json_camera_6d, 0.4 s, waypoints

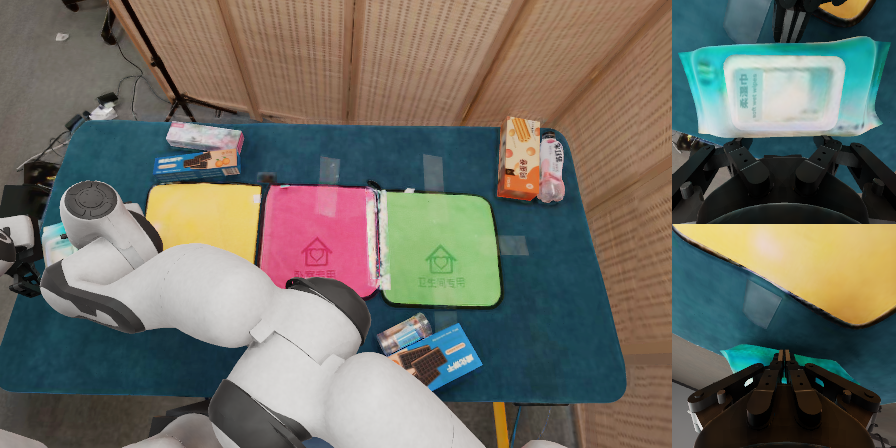R -545 60 827, -51 30 81, 39 92 -10, 1. L -658 103 827, -2 36 93, 39 86 -33, 85. Camera 860, 0 -36 -93
{"right": {"position": [-0.545, 0.060, 0.827], "rotation": [0.772, -0.263, 0.579, 0.386, 0.917, -0.098], "gripper": 0.001}, "left": {"position": [-0.658, 0.103, 0.827], "rotation": [0.920, -0.359, 0.156, 0.391, 0.859, -0.329], "gripper": 0.085}}

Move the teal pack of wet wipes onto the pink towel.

{"right": {"position": [-0.541, 0.065, 0.820], "rotation": [0.761, -0.255, 0.597, 0.382, 0.919, -0.095], "gripper": 0.000}, "left": {"position": [-0.631, 0.096, 0.830], "rotation": [0.920, -0.364, 0.145, 0.392, 0.858, -0.332], "gripper": 0.085}}
